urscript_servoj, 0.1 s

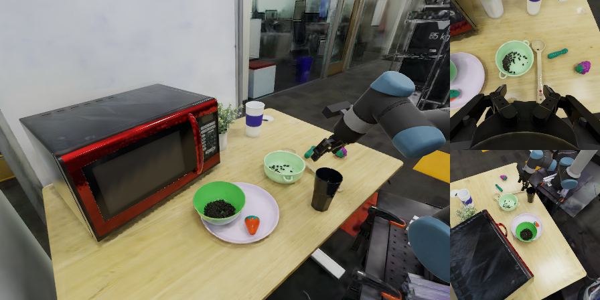R joints -221 -105 147 -156 -83 -14, 389 -119 147, 38 -17 -91, -43 -90 -1, 85. Camera 297 569 561, 49 -68 -54, -82 -58 0
servoj([-3.8529, -1.8316, 2.5682, -2.7270, -1.4466, -0.2420])
rq_move(1)

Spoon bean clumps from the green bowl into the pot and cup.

servoj([-4.0284, -1.4033, 2.6507, -3.3751, -1.2789, -0.3683])
rq_move(121)
